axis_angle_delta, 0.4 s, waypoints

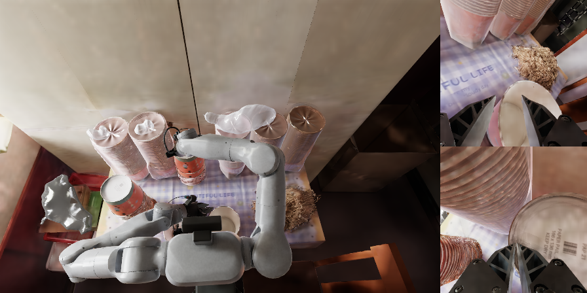R 485 140 317, 34 36 -87, 49 -86 -16, 1. L 245 -4 186, 30 -74 -60, -60 -64 49, 33. Camera -92 -45 1283, 53 -2 -85, -6 -100 -1

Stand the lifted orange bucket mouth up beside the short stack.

right position: -2.8 -4.7 10.1; rotation: 0.99 0.09 -0.10 8.5; gripper: 0.0
left position: 0.4 2.9 1.7; rotation: -0.81 0.27 0.51 26.7; gripper: 3.4
